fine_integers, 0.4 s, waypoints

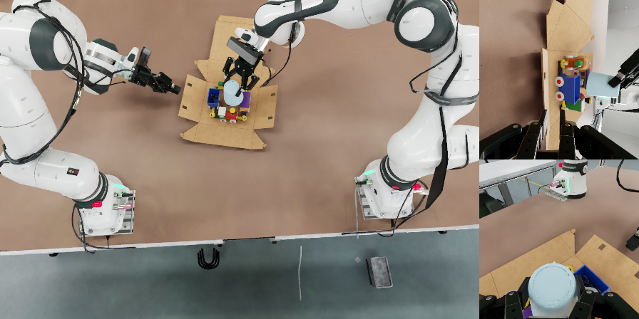R 345 28 138, -56 55 -62, 72 69 -3, 64. L 396 247 74, -23 -86 -45, -12 -43 89, 21. Camera -255 16 1139, 31 0 -95, -6 -100 -1
34492,2785,13826,-9061,-20873,-3943,6375,39641,24734,7357,20250,-2717,-1566,2072

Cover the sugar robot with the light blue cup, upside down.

35193,4015,14699,-8864,-20346,-4577,2412,39751,25819,6186,20494,-2051,-1182,2021
